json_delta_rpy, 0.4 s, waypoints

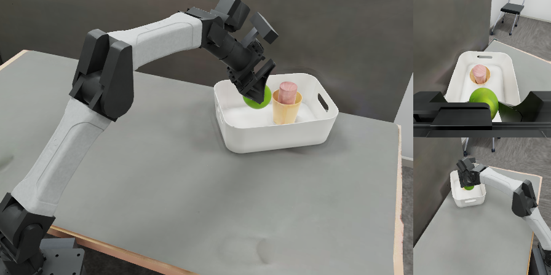R 457 400 116, 71 18 -68, 22 -98 -2, 64. Camera 313 -457 688, 3 77 -64, 100 -3 0

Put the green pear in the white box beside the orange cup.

{"arm": {"position": {"x": 0.7, "y": -0.8, "z": -65.8}, "rotation": {"roll": -2.0, "pitch": 1.8, "yaw": 0.2}, "grip": 0.59}}
